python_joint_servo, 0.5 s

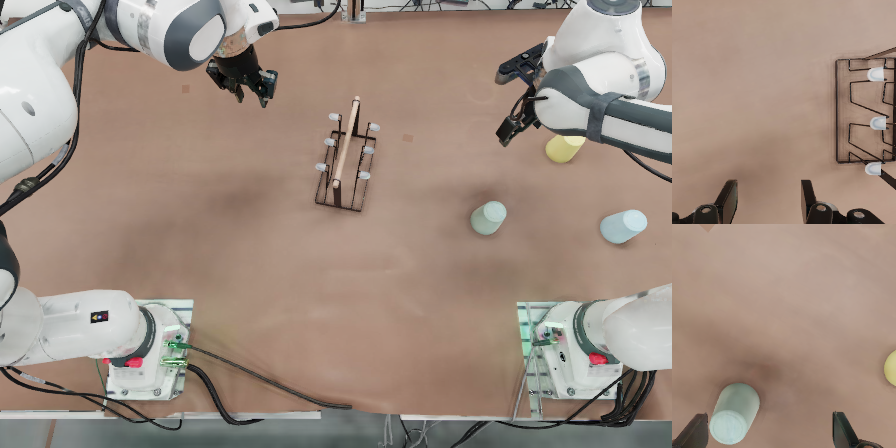R joints 19 -14 2 -138 0 123 -8, 414 -362 238, -5 -2 -100, 50 -87 -1, 84. L joints 9 -1 -40 -113 -2 112 -18, 465 224 319, 0 0 -100, -23 -97 0, 46. Camera -42 32 1050, 30 2 -95, -1 -100 -3
right.servo_j([0.340, -0.240, 0.030, -2.413, -0.003, 2.142, -0.146])
right.gripper.move(0.084)
left.servo_j([0.155, -0.025, -0.706, -1.967, -0.037, 1.963, -0.315])
left.gripper.move(0.046)

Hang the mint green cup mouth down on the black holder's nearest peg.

right.servo_j([0.525, -0.499, 0.025, -2.904, 0.002, 2.426, -0.242])
